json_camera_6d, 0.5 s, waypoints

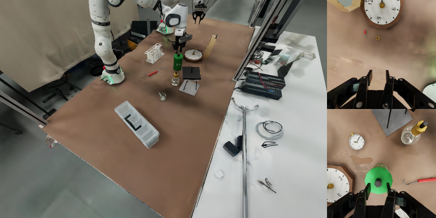R 138 -522 1184, 2 57 82, -85 44 -29, 44. L 366 -935 1405, 2 58 82, -99 -10 9, 38. Camera 857, -2 -57 -82
{"right": {"position": [0.138, -0.522, 1.184], "rotation": [0.523, 0.694, -0.495, -0.852, 0.438, -0.285], "gripper": 0.044}, "left": {"position": [0.366, -0.935, 1.405], "rotation": [-0.136, 0.811, -0.569, -0.991, -0.102, 0.091], "gripper": 0.038}}

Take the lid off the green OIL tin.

{"right": {"position": [0.140, -0.508, 1.205], "rotation": [0.507, 0.703, -0.499, -0.862, 0.424, -0.279], "gripper": 0.044}, "left": {"position": [0.366, -0.935, 1.405], "rotation": [-0.136, 0.811, -0.569, -0.991, -0.102, 0.091], "gripper": 0.038}}
